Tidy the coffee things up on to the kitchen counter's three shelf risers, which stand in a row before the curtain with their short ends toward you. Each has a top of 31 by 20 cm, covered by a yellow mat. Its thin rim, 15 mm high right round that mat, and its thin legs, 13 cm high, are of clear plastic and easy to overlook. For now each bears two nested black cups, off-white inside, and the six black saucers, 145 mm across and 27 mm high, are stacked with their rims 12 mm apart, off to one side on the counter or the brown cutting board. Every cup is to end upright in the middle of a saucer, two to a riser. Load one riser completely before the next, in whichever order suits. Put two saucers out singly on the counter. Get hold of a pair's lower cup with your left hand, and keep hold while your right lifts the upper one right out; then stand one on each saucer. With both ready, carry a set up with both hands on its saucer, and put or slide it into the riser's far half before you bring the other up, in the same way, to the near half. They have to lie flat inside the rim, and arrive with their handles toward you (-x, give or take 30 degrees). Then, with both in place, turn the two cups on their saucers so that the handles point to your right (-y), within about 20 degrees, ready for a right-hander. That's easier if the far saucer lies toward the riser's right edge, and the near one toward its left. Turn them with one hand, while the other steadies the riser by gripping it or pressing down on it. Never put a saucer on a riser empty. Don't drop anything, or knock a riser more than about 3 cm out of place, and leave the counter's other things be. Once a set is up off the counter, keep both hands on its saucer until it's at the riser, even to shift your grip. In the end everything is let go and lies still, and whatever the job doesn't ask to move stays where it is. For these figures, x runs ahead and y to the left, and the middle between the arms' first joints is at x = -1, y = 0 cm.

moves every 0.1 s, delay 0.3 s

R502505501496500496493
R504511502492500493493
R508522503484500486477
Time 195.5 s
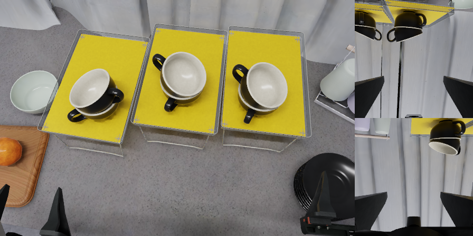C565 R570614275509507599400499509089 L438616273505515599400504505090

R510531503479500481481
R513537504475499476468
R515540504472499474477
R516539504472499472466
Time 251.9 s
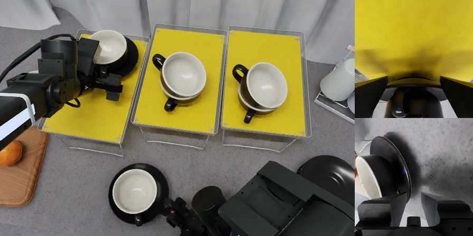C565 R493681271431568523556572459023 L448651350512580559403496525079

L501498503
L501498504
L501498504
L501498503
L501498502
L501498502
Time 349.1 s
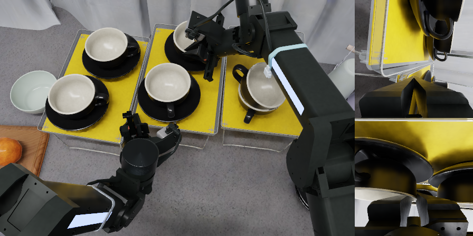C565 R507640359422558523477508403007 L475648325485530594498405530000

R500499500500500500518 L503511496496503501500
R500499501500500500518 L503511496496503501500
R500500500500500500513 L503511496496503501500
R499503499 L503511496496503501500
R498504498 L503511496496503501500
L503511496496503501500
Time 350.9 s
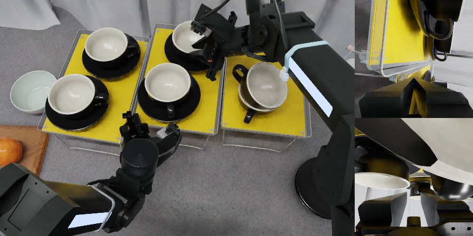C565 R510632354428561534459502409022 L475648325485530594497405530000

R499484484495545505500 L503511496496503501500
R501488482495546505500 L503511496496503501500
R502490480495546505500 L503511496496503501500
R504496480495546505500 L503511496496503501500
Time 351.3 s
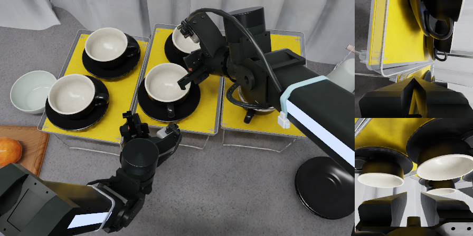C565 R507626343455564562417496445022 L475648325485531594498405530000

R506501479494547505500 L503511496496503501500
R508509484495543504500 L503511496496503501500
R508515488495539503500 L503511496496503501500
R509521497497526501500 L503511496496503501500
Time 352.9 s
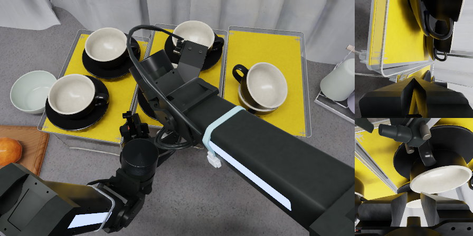C565 R506634332513572568406488531022 L475648325485530594497405530000

L503511496495503501500
R501506503 L503511496496503501500
R501513506 L503511496496503501500
R501517507 L503511496496503501500
R500517506 L503511496496503501500
R499509504501499500478 L503511496496503501500
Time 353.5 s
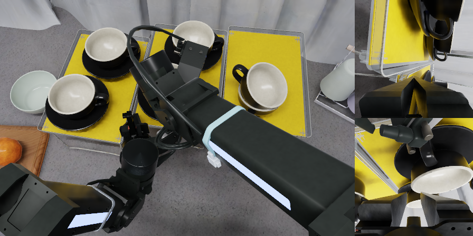C565 R506635333514572568406488532022 L475648325485530594497405530000

R498504502501499501478 L503511496496503501500
R498500502501499501489 L503511496496503501500
R498500501500499501495 L503511496496503501500
R498500501500499500495 L503511496496503501500
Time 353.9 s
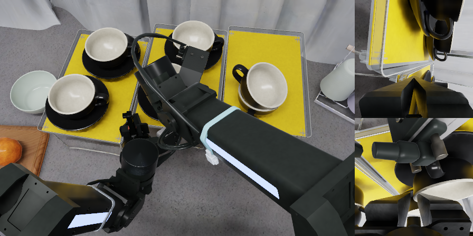C565 R507640334515571568406489532009 L475648325485530594497405530000

R498500501500499500495 L503511496496503501500
R498497505497492499495 L503511496496503501500
R497494510495485498495 L503511496496503501500
R497495513496474498495 L503511496495503501500
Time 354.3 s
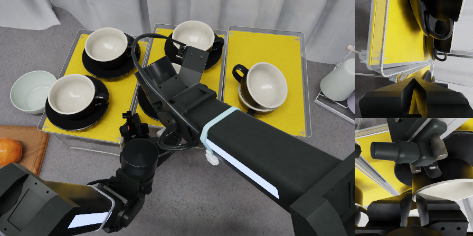C565 R507640334515571569406489532007 L475648325485530594497405530000

R496496514499466498495 L503511496495503501500
R492496514501460499495 L503511496495503501500
R489496513502458499495 L503511496496503501500
R486496511502457499495 L503511496496503501500
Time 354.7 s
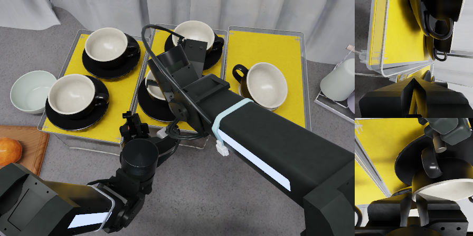C565 R508639338502575566401492512007 L475648325485530594497405530000

R484496509502457500495 L503511496496503501500
R482497507501457500495 L503511496496503501500
R481497505501457500495 L503511496496503501500
R482498502501457502495 L503511496496503501500
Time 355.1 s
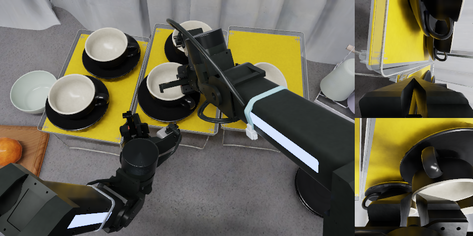C565 R507639343471575559407492465007 L475648325485531594498405530000

R483500499500458505495 L503511496496503501500
R485500496499465506495 L503511496496503501500
R489501494499473506495 L503511496496503501500
R493500493499484504495 L503511496496503501500
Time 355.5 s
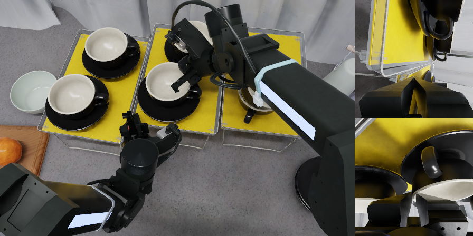C565 R503639348446575539435492424007 L475648325485530594497405530000

R494500493499492503495 L503511496496503501500
R496500495499497502495 L503511496496503501500
R497499496 L503511496496503501500
R497499496 L503511496496503501500
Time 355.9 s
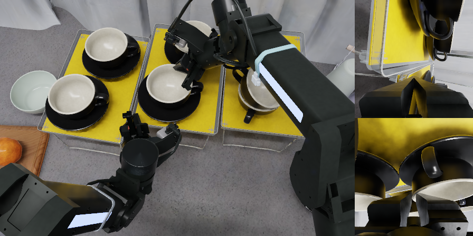C565 R501640348434572522459490409007 L475648325485530594497405530000

R497500497 L503511496496503501500
R498499497 L503511496496503501500
R499499497 L503511496496503501500
R499500498 L503511496496503501500
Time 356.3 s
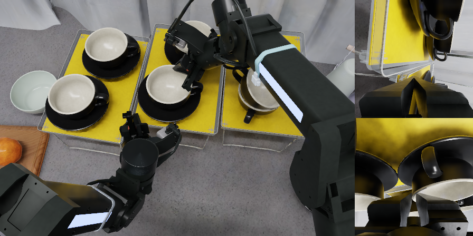C565 R501640348433572521460490409007 L475648325485530594497405530000

L503511496496503501500
L503511496496503501500
L503511496496503501500
R499499500499500500518 L503511496495503501500
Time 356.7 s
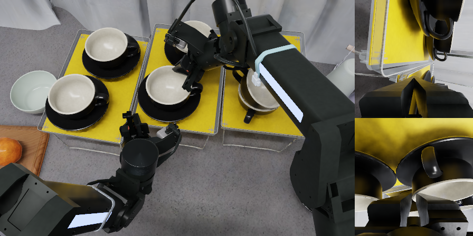C565 R500640347433571520461489409007 L475648325485530594497405530000

R499500500499500500518 L503511496495503501500
R500501501500500500513 L503511496495503501500
R501503500 L503511496496503501500
L503511496496503501500
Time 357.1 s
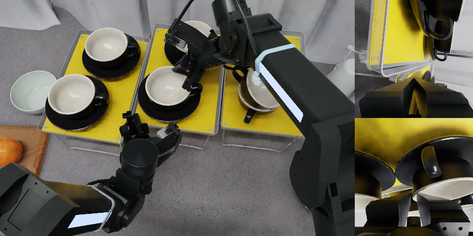C565 R500639347432571520461488409015 L475648325485530594497405530000

L503511496496503501500
R500499502 L503511496496503501500
L503511496496503501500
L503511496496503501500
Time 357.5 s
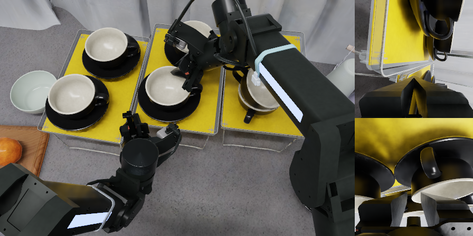C565 R500640347432571519461487409022 L475648325485531594498405530000

R504492499 L503505496496503501500
R506483498 L503499496496503501500
R515480488501503494500 L502488494496502501500
R523479479502506490500 L501477494
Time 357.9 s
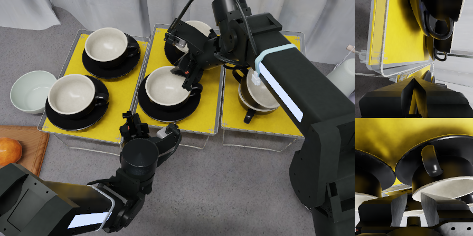C565 R500639347432571519461488409022 L475648325485531594498405531000

R532488469504509485500 L497468491499498493514
R538498463505511482500 L494464489501495486507
R541509459505512481500 L489471485500492480507
R540512459506512481500 L485478483499491477500
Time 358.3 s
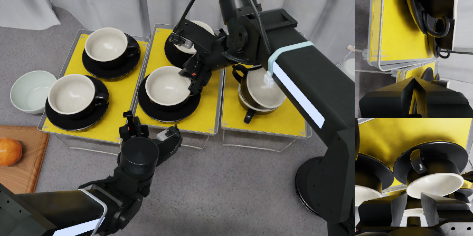C565 R507634341440577522456491411022 L475645322487537592500407538001

R540515460507512482495 L482481482499491476509
R539516461507512482495 L481482482499491476507
R539517462507512482495 L480483482499491476511
R539518462507512482500 L480484482499490476508
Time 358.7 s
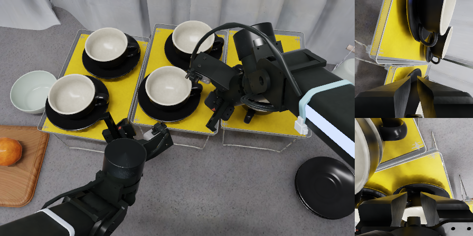C565 R522638323464588532444507417022 L470637315489543589477411540011

R540518461507512482500 L480485482499490476511
R540518461507512483500 L481485481500491476507
R540518461508512483500 L481484481500491476500
R540518462508512483500 L481483482500491476500
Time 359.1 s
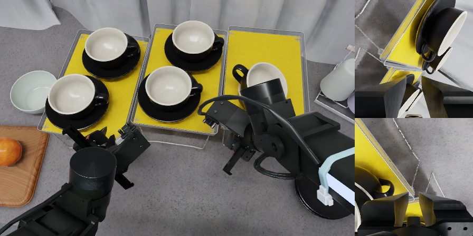C565 R536647305490591540437526426017 L461634306491551586449424540024

R540519462508512482500 L481483482500491476500
R540519463508512482500 L481484481499491477500
R541520464508513482500 L481484481499491477500
R541520465508513482500 L481484481499492477500
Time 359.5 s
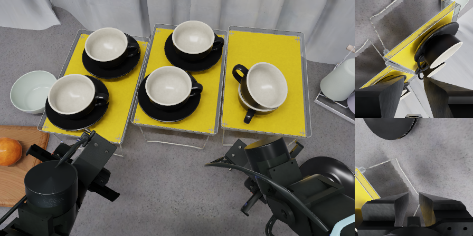C565 R551656288517588545437545437017 L452631298497556583425444535029

R540523473508513482500 L482484482500492478500
R539526480509513482500 L484484483500493479500
R529521496509509489500 L486485486500494483500
R519514508508505495500 L488486488501495486500
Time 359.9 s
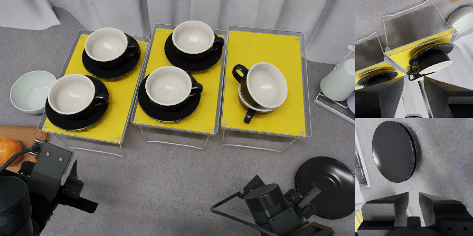C565 R566666272544578545442563448017 L444629289504560580409469527029

R511508514506502499500 L492486492502496489500
R509505512503500499500 L494486496503497492500
R506501507 L496487500504499496500
R502499503 L497487503505500500500
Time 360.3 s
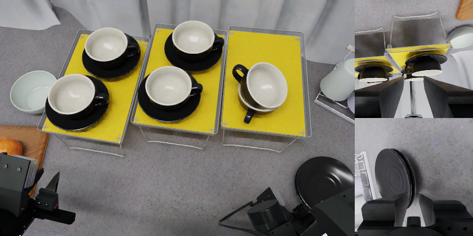C565 R575676269557569544446572457017 L438628282510562578402491520029

L499487505505500501500
L498488506505500502500
L498488506505500502500
L498488505505500502500
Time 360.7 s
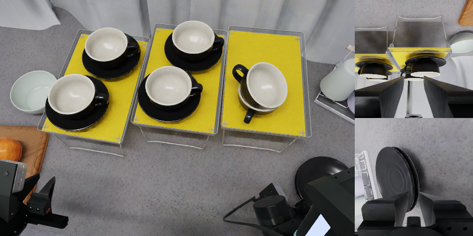C565 R577677272558568545446573458017 L437628280513562577402498518029

L498489505505500501500
L498494503503499501500
L499497501
hold
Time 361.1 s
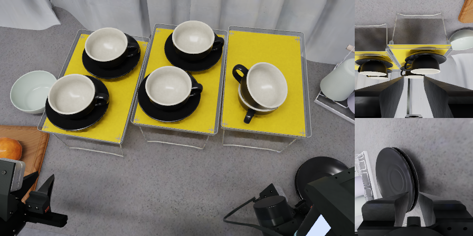C565 R577677272558568545447573458017 L437626281513561579402497518029

hold
hold
hold
R504501503
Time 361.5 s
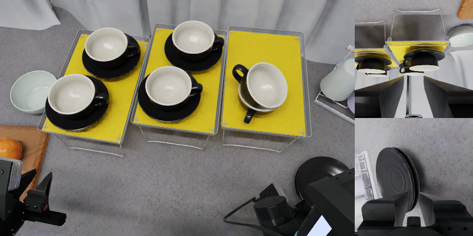C565 R577677272558568546447574458017 L437625282512559580402496518029

R506502505
R507505507
R506507509
R507508510
R507509510
R504506507
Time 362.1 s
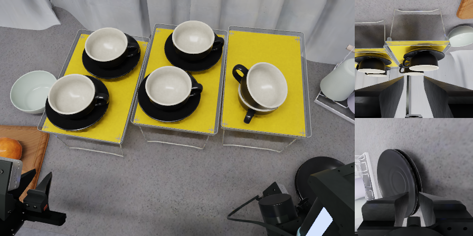C565 R580678273559567545447574459017 L436625282512559580402496517029

R500502504
R498502502501499501484
R498502502501499501484
R499500502501500500493
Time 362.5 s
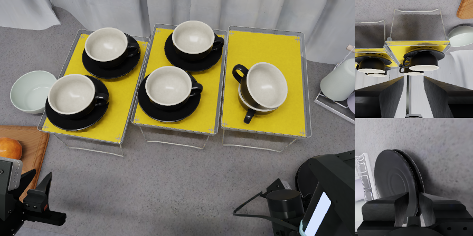C565 R583680275559567545447574459016 L436625282512559580402496517029

R499500501500499501493
R498496500502499498493
R497492500505499495493
R498485500507500492493
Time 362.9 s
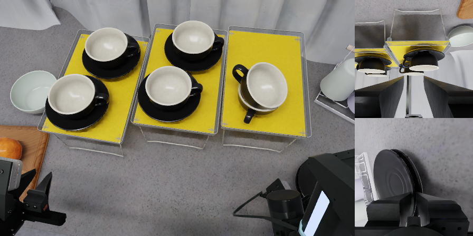C565 R583680275559567546447574459008 L436625282512559580402496517029

R499481500509501490494
R501477500508501492495
R504473501508502492500
R507477501507504493500
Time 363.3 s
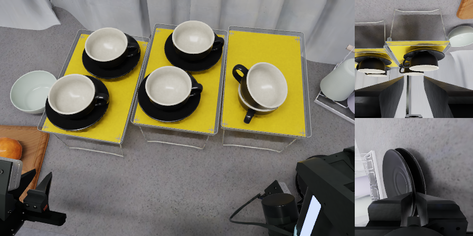C565 R581677275562561550453579461005 L436625282512559580402496518029

R507486499504504494496
R506493498502503496496
R506493499503503496496
R506493500503503496496
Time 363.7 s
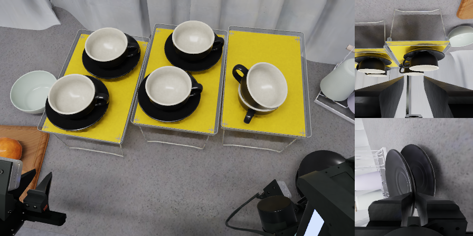C565 R580672276563556554456583465005 L436625282512559580402496518029

R506492500503503496496
R505494500503503497496
R503496500502502498496
R501498501
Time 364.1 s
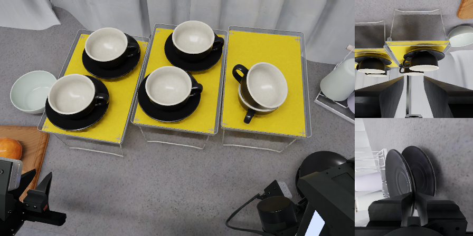C565 R581671275565555553457584466005 L436625282512559580402496518029

hold
hold
hold
hold
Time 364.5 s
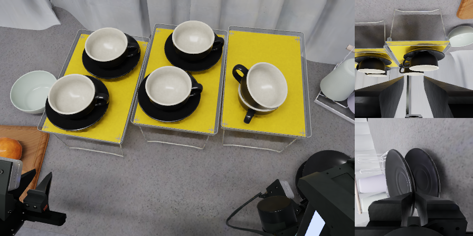C565 R582670275567552553459585468005 L436625282512559580402496518029

R493497497499496501496
R485494494498493502496
R472490490497487504496
R463489486496482505496
R454488486495477505496
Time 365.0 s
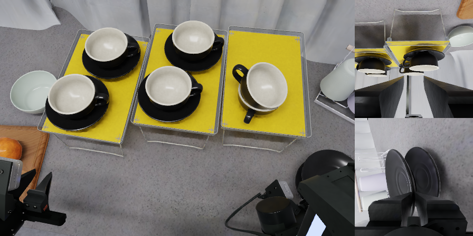C565 R580669275565552555459585467005 L436625282512559580402496518029

R450488487494474504496
R449489493494471503496
R451492498494470502496
R450496501495469501496
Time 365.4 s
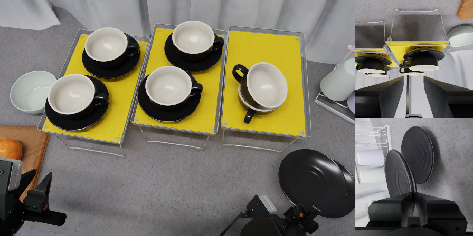C565 R566663271548556568465583456005 L436625282512559580402496518029

R446499501495467501496
R443502500496466502496
R441503500497465503496
R441503502499465503496
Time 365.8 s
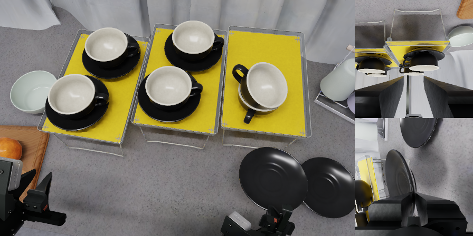C565 R549659270520561577483580442005 L436625282512559580402496518029

R440503503500464504496
R438502507503464505496
R437502509504463506496
R439502510506463506496
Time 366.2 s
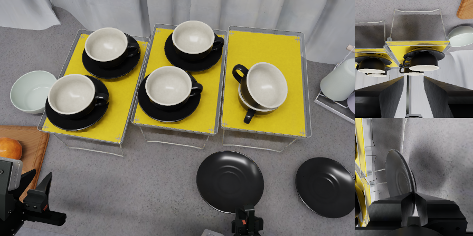C565 R532662270490564576508577436005 L436625282512559580402496518029

R440503508507462507496
R446510505509462507496
R451515503510462508496
R466520499505472504496
